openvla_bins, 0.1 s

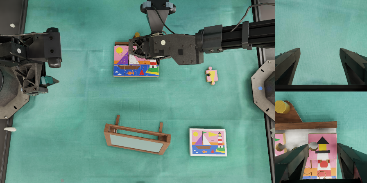R 53 -143 663, 1 -20 98, 100 3 -1, 37. L -235 -57 574, 29 15 95, 15 97 -20, 51. Camera 664, 0 -19 -98

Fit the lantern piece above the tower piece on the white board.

129 128 129 128 128 128 102 128 128 128 128 128 128 202
